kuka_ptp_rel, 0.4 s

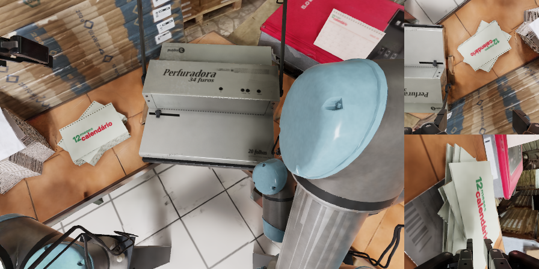R joints 95 -59 157 -218 -142 -216, 342 -351 63, 38 -76 -53, 23 -48 85, 18. L joints 72 -126 112 -102 -81 -17, 372 371 421, 45 3 -89, -3 100 2, 87. Camera 76 -3 768, 42 7 -91, 7 -100 -4

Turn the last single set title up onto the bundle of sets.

R: PTP_REL {A1 9.08, A2 -23.62, A3 -3.89, A4 35.46, A5 -1.52, A6 14.71}
R: GRIP(58.2)
L: GRIP(87.4)
